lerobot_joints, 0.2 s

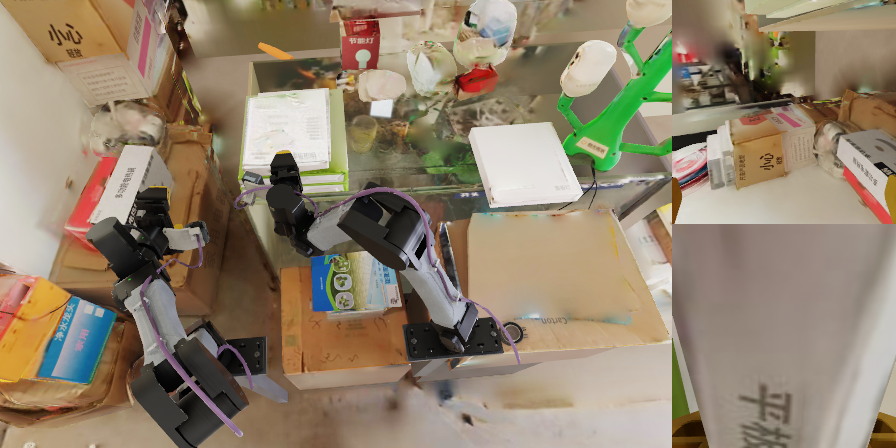R joints 54 125 66 59 54 -91, 415 83 154, 100 0 -1, 1 3 100, 36. L joints 34 50 24 -2 39 108, 287 329 173, 92 -14 -36, -36 3 -93, 92. Camera -168 -7 896, 47 -2 -88, -8 -100 -2
{"right_j1.pos": 53.9, "right_j2.pos": 125.4, "right_j3.pos": 66.1, "right_j4.pos": 58.9, "right_j5.pos": 53.8, "right_j6.pos": -91.4, "right_grip.pos": 38, "left_j1.pos": 34.4, "left_j2.pos": 50.1, "left_j3.pos": 23.9, "left_j4.pos": -1.6, "left_j5.pos": 39.4, "left_j6.pos": 107.6, "left_grip.pos": 99}

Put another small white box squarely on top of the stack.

{"right_j1.pos": 53.9, "right_j2.pos": 124.8, "right_j3.pos": 65.0, "right_j4.pos": 57.7, "right_j5.pos": 54.2, "right_j6.pos": -89.9, "right_grip.pos": 82, "left_j1.pos": 34.4, "left_j2.pos": 50.1, "left_j3.pos": 23.9, "left_j4.pos": -1.6, "left_j5.pos": 39.4, "left_j6.pos": 107.6, "left_grip.pos": 100}
